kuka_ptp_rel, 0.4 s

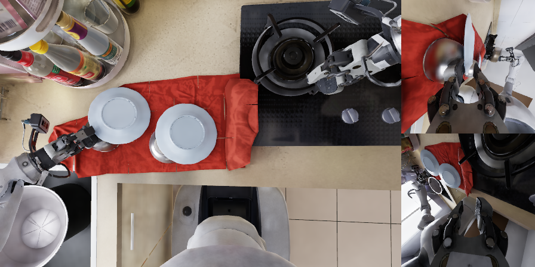R joints 24 -40 -25 -81 57 20 75, 420 -172 178, -21 61 -77, -8 -79 -60, 29. L joints 142 -25 -122 -97 -50 -14 -51, 312 395 77, 55 -69 -47, 28 -37 88, 19. Camera 298 7 700, 2 12 -99, 1 -99 -12

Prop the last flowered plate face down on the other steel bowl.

R: GRIP(30.1)
L: PTP_REL {A1 0.92, A2 -1.37, A3 -1.56, A4 1.93, A5 0.13, A6 -1.30, A7 -2.88}
L: GRIP(20.3)
